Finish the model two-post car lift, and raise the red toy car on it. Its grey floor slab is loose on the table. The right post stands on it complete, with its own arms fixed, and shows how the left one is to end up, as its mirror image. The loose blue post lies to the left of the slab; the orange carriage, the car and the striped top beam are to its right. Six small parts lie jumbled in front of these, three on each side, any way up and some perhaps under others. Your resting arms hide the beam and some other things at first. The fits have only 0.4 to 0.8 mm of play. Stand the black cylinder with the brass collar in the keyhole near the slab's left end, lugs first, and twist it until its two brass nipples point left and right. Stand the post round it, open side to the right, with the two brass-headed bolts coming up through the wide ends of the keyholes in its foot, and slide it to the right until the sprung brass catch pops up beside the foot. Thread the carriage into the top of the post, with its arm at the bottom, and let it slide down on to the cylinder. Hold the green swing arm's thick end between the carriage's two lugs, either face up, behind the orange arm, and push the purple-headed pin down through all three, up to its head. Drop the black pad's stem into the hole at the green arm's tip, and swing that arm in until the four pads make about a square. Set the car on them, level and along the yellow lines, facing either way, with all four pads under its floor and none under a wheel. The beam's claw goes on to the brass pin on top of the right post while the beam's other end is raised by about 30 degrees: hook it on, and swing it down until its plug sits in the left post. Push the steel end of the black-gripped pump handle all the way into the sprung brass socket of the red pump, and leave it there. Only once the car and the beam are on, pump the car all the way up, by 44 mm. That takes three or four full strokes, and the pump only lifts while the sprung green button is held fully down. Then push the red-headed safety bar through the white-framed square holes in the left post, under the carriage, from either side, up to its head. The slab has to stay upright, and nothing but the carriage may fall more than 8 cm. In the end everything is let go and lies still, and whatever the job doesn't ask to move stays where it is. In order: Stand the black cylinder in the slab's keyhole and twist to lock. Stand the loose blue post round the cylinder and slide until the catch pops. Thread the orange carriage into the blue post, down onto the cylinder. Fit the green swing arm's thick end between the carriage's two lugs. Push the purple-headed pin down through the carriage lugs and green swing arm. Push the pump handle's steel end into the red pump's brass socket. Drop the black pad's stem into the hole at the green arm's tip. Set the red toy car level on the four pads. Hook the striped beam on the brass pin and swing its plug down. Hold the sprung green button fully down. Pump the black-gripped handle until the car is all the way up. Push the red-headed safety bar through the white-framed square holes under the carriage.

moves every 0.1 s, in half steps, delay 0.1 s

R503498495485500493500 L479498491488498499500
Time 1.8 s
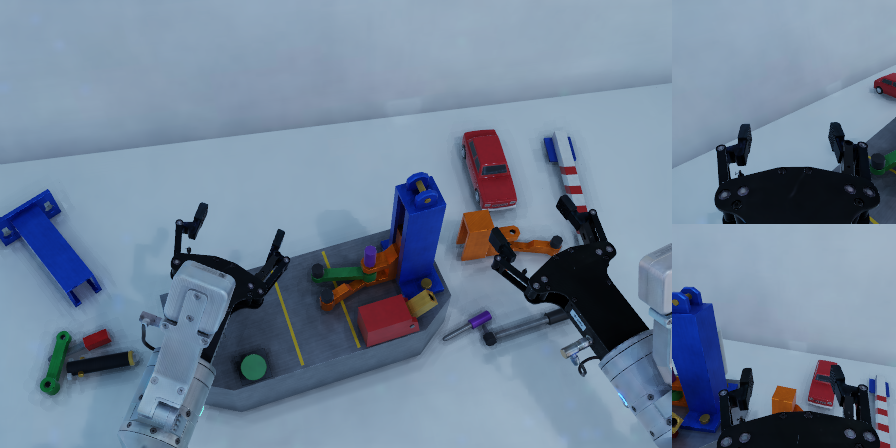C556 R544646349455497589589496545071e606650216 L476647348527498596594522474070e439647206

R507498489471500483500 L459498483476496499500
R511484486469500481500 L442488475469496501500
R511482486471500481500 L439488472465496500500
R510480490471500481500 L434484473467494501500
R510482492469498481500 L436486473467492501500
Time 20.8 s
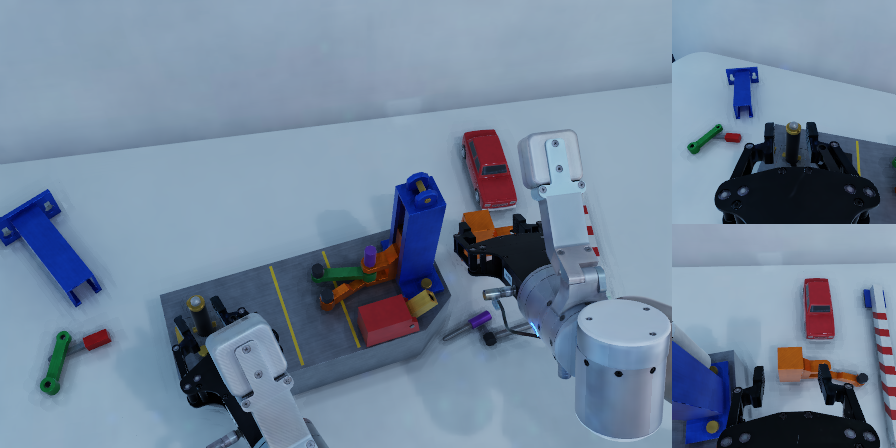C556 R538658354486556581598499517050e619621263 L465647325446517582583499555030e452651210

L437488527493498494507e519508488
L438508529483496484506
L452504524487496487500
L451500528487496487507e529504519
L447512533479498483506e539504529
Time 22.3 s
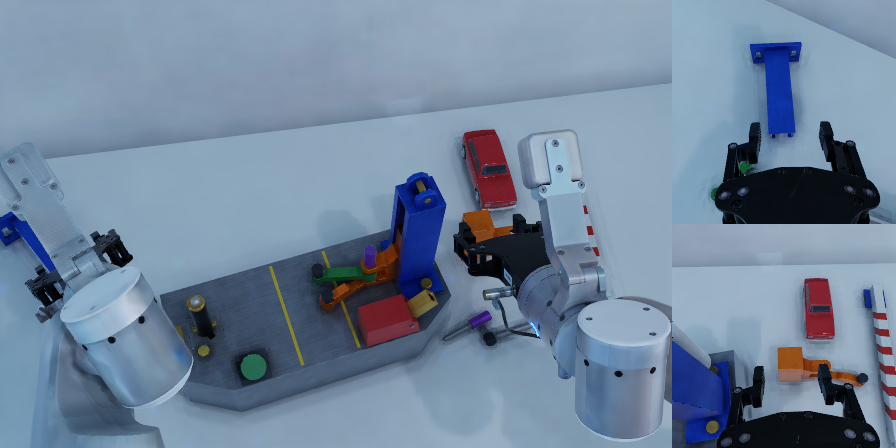C556 R538658354486556581598499517050e619621263 L431658344453564561578497563054e460646231

L482518518490496492500
L487516513491496494500
L492518508491498494500
L496518507493498494500
L495514505495498497500
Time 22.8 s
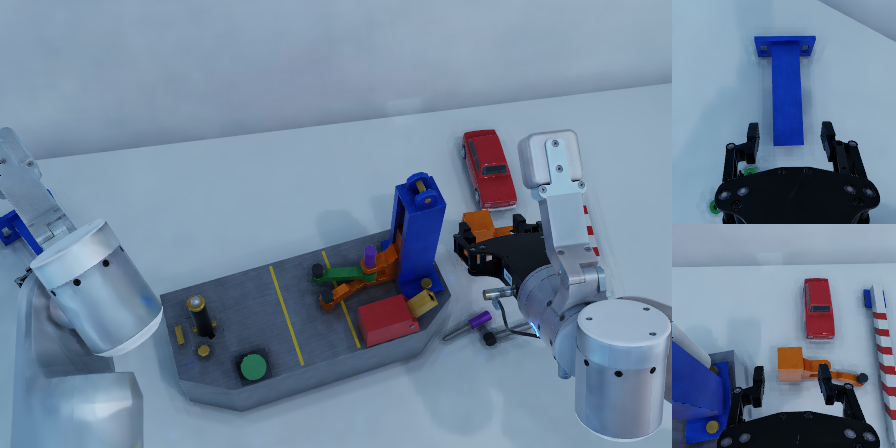C556 R538658354486556581598499517050e619621263 L427663348456573552575498566056e460642239

L497514505495498497500e485488511
L495512505493498496500e485488513
L489510504494498499500
L493508505497500497500
L496506501
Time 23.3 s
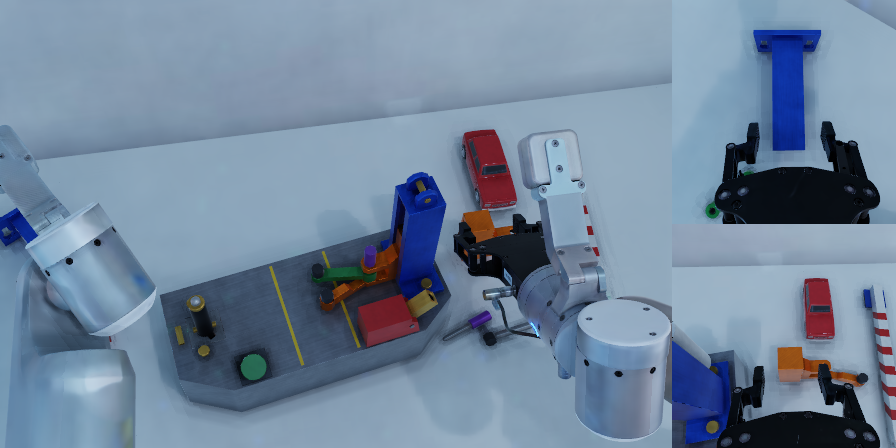C556 R538658354486556581598499517050e619621263 L426666349458576549574499567056e459640241

L496502499
hold
hold
L492516506
L487532513
L481542512
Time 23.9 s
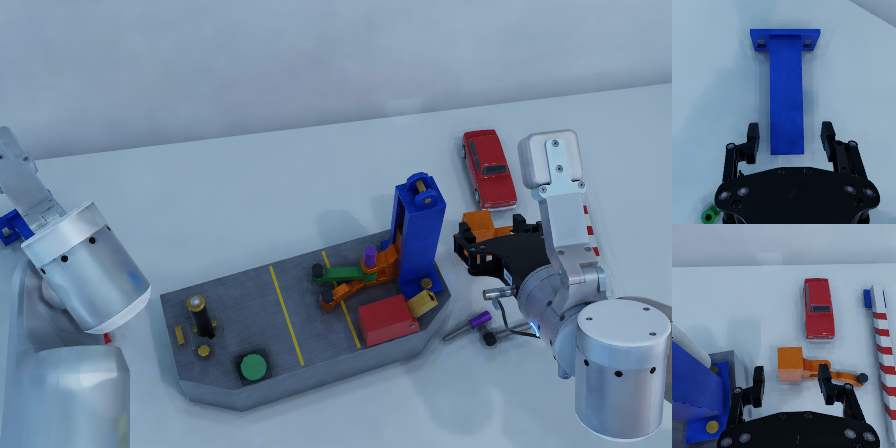C556 R538658354486556581598499517050e619621263 L425670350459577549575498567056e457639242

L480542514
L483534511
L486526509
L490518508
L492516506
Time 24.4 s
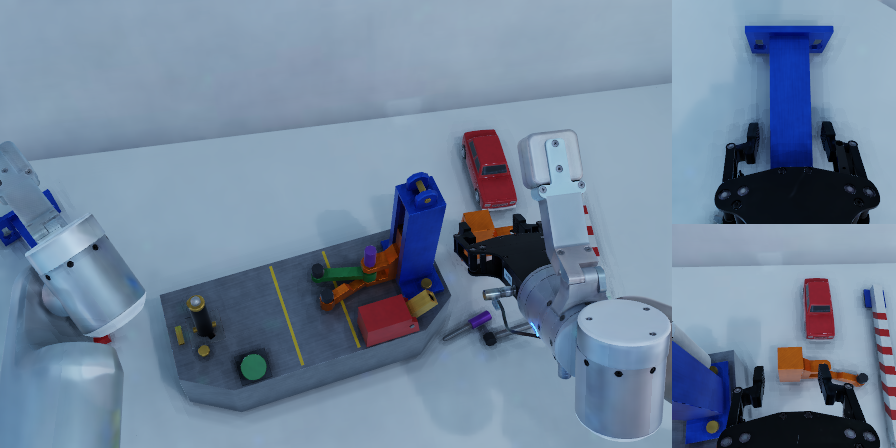C556 R538658354486556581598499517050e619621263 L422677353459577549575498567056e455637243

L495508503500500502460
L496502499500500502460
L498498500500500502460
L498498500500500502467
L498498500500500502467
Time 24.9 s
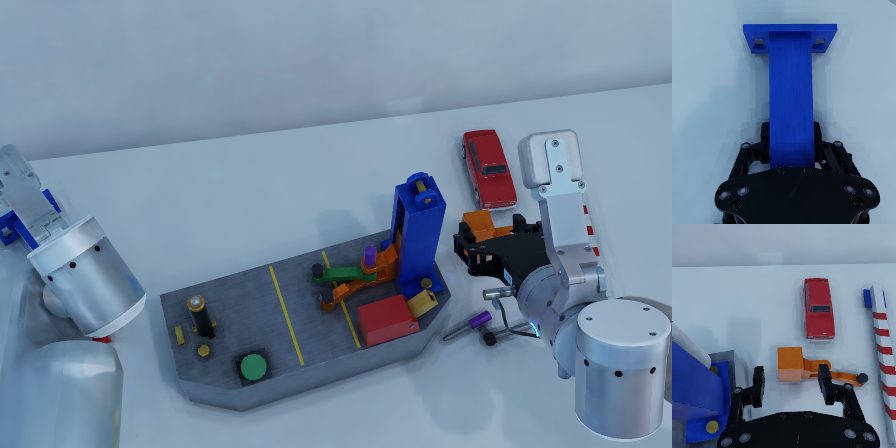C556 R538658354486556581598499517050e619621263 L422679354458577548575499567034e454637243

L498498500500500500467
L498484500
L498470498
L502454500
L504450499
L506450501
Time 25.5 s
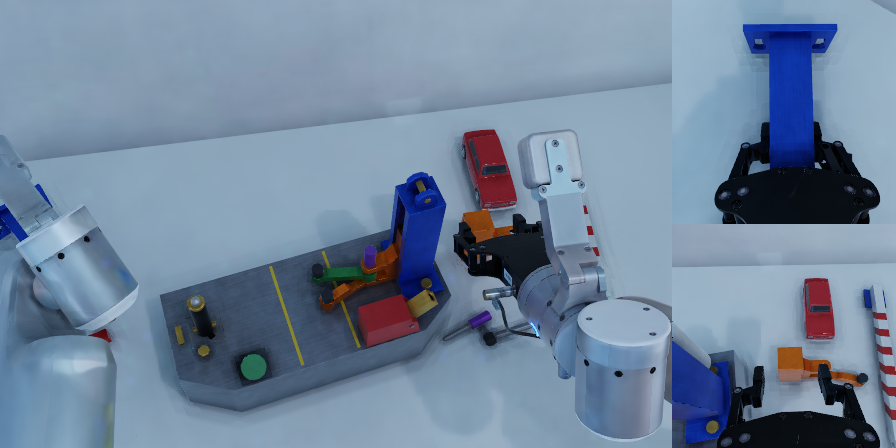C556 R538658354486556581598499517050e619621263 L421672352458577547574500567034e454637244

L506452501e494494507
L505470503e493494505
L500484502
hold
hold
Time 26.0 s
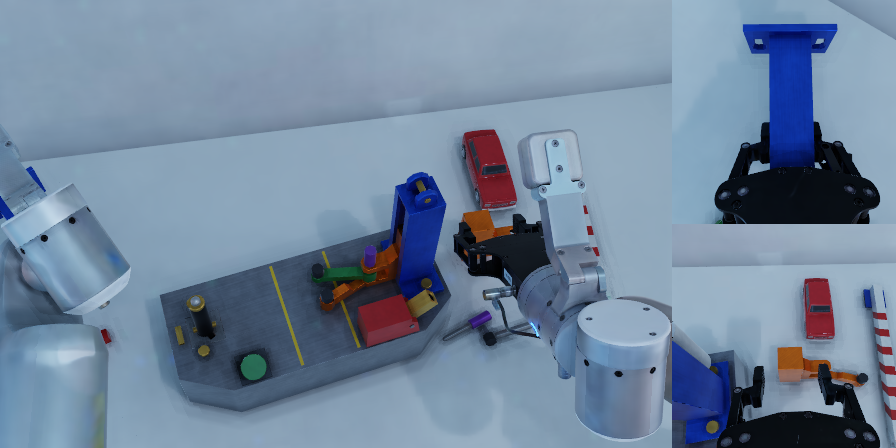C556 R538658354486556581598499517050e619621263 L421666352458577548574499567034e454636244

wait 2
L502496500493514505490
L502492500486528509490
L498484502485534511490
L496482501487534511490
L496482501487534511490
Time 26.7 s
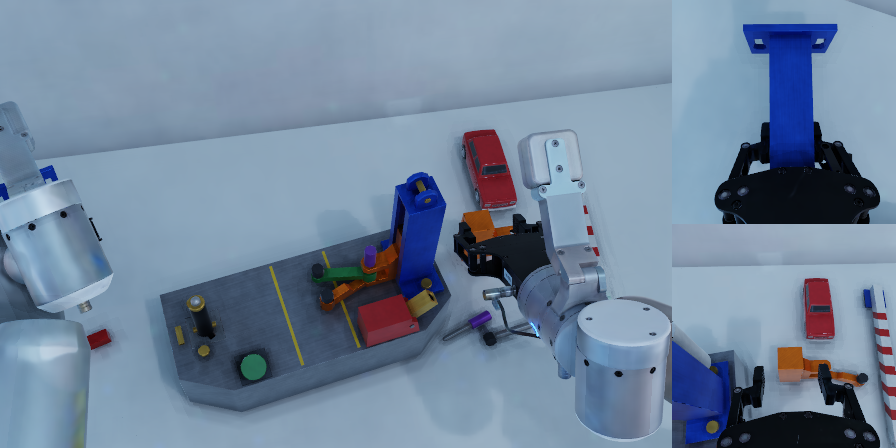C556 R538658354486556581598499517050e619621263 L423665352464580548586509550034e448633244

L496484499487534511490e421460495
L494482499487534511490e399440492
L480480498488534516490
L482478498490534516490
L488480497489536514490
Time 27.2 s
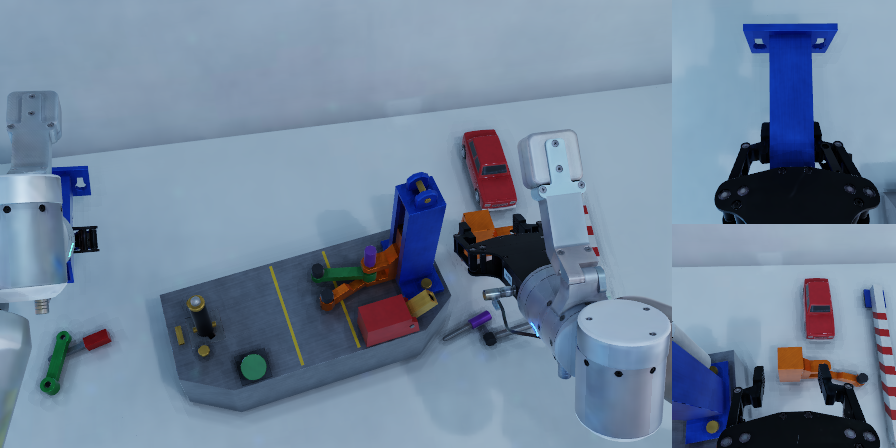C556 R538658354486556581598499517050e619621263 L425663352474583549597521515034e429620243

L488480497491536514490e435414496
L482476498492534517490
L486476499493534515490
L494478499493536513490
L494478501495536513490e470418497
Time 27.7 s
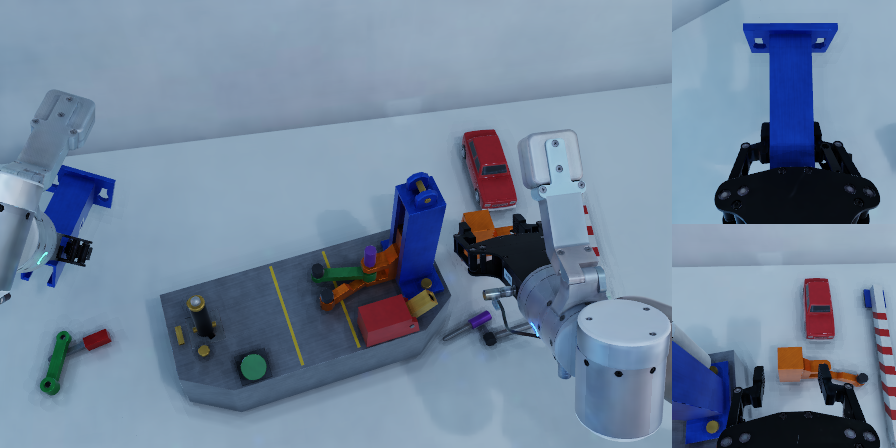C556 R538658354486556581598499517050e619621263 L425661351482585549594529484034e418604242

L494478499495536513490e476420499
L490474500496536516490
L494474501497536514490
L498480500497536512490
L498482500497538512490
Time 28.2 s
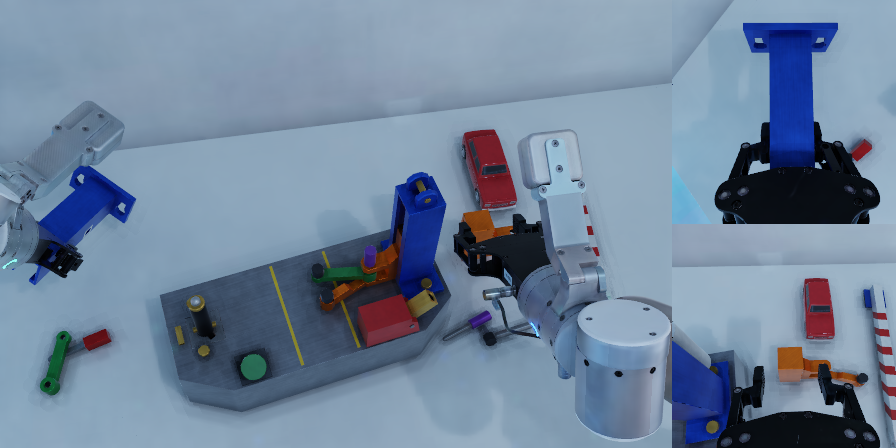C556 R538658354486556581598499517050e619621263 L426658349491587549578537449034e413588241

L498482498497538512490
L498482498497536512490
L498484498499536512490
L501484496499536512490
L501486496500536510490
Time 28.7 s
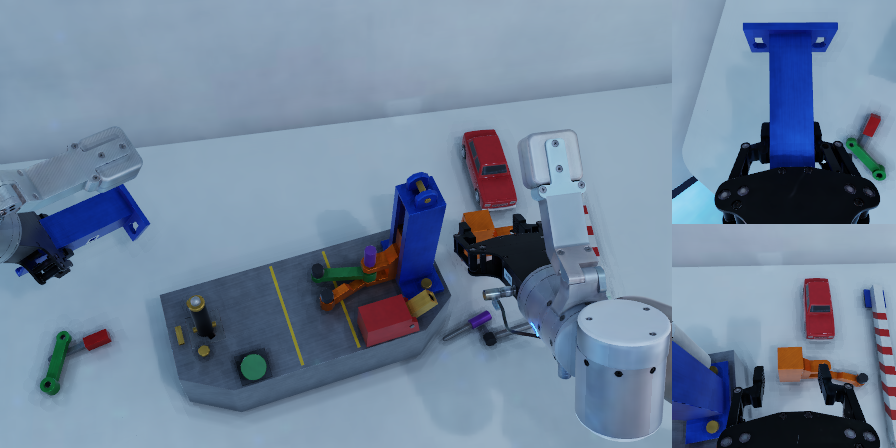C556 R538658354486556581598499517050e619621263 L427656348498587549555542427034e412581240

L503486497500538510490
L499486496502538511490
L498486498502536511490
L499486496502536511490
L501488496504536509490
